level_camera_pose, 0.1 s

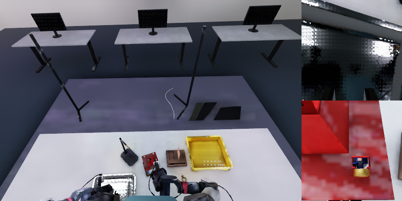R 8 1235 387, -20 77 61, 95 0 30, 7. L -363 1264 271, 28 88 40, 92 -36 16, 29. Camera 1337, -2 73 69, 100 3 0
R502809347480577561595500530007 L409816318528588540592464516029

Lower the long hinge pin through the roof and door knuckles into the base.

R502809347480577561595500531000 L411817312531587539595471489030
